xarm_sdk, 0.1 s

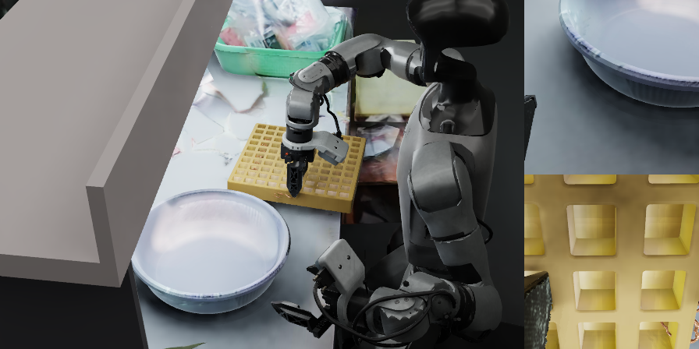R 253 -72 61, -1 7 -100, -8 99 7, 54. L 163 284 159, 89 -35 -28, -36 -93 2, 82. Camera -7 999 917, 23 -76 -60, -96 -29 0
right.set_servo_cartesian([253.0, -71.8, 61.1, 176.1, -0.1, -175.3])
right.set_gripper_position(558)
left.set_servo_cartesian([162.5, 283.6, 158.7, 176.1, -73.6, -17.4])
left.set_gripper_position(850)

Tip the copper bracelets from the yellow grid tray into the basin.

right.set_servo_cartesian([254.8, -72.8, 63.1, 176.3, 0.3, -175.4])
right.set_gripper_position(133)
left.set_servo_cartesian([162.5, 283.6, 158.8, 176.2, -73.7, -17.4])
